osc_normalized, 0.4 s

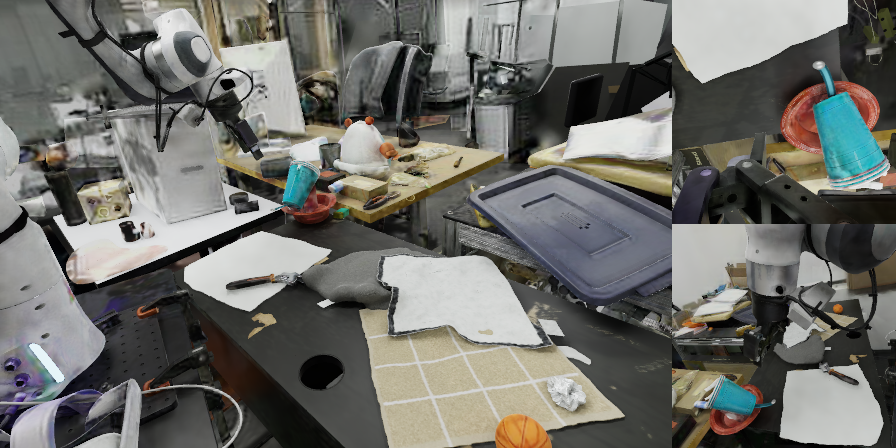R 464 300 247, 35 1 -94, -1 100 1, 88. Camera 205 -639 480, 41 81 -43, 87 -49 -9

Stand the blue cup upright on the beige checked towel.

[0.358, 0.173, -0.239, 0.026, -0.235, 0.527, -1.00]
